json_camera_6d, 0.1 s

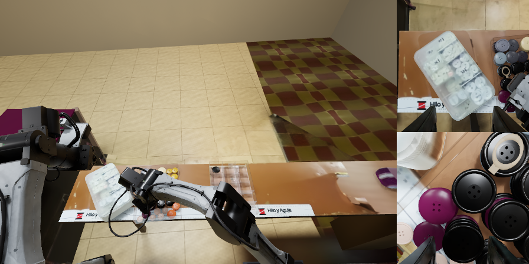R -197 276 767, -23 50 83, 59 -61 53, 42. L -343 86 594, -4 23 97, 100 0 4, 43. Camera 815, 1 -65 -76
{"right": {"position": [-0.197, 0.276, 0.767], "rotation": [-0.771, -0.617, 0.158, 0.593, -0.606, 0.530], "gripper": 0.042}, "left": {"position": [-0.343, 0.086, 0.594], "rotation": [-0.011, -0.974, 0.227, 0.999, -0.003, 0.037], "gripper": 0.043}}

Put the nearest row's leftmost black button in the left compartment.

{"right": {"position": [-0.191, 0.287, 0.775], "rotation": [-0.777, -0.602, 0.182, 0.595, -0.609, 0.525], "gripper": 0.042}, "left": {"position": [-0.343, 0.086, 0.594], "rotation": [-0.012, -0.974, 0.226, 0.999, -0.003, 0.037], "gripper": 0.042}}
